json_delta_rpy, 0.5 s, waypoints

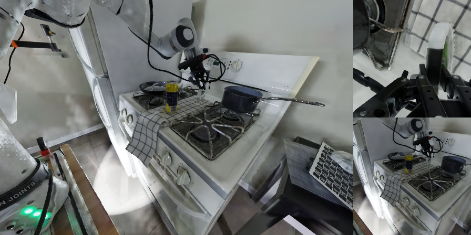R 760 -115 81, 14 -40 -91, -17 89 -41, 23. Camera 136 -408 282, 67 52 -53, 63 -78 4

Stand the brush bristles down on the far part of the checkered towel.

{"arm": {"position": {"x": -97.9, "y": 8.8, "z": -1.9}, "rotation": {"roll": -0.5, "pitch": 0.3, "yaw": -21.8}, "grip": 0.00}}
